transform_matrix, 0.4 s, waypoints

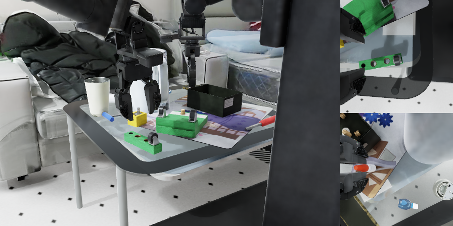R 499 -172 72, 0 0 -100, 87 -50 0, 18. L 232 193 84, 1 -13 -99, -3 99 -13, 55. Camera -527 573 387, 80 -50 -33, -53 -85 0
right matrix: 0.497 0.868 0.003 0.499 0.868 -0.497 -0.004 -0.172 -0.002 0.004 -1.000 0.072; gripper: 0.018
left matrix: -0.999 -0.032 0.006 0.232 -0.032 0.991 -0.126 0.193 -0.002 -0.126 -0.992 0.084; gripper: 0.055

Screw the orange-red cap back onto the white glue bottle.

right matrix: 0.497 0.868 0.001 0.498 0.868 -0.496 -0.008 -0.173 -0.006 0.004 -1.000 0.066; gripper: 0.000
left matrix: -0.989 -0.146 0.001 0.221 -0.146 0.987 -0.064 0.197 0.008 -0.063 -0.998 0.078
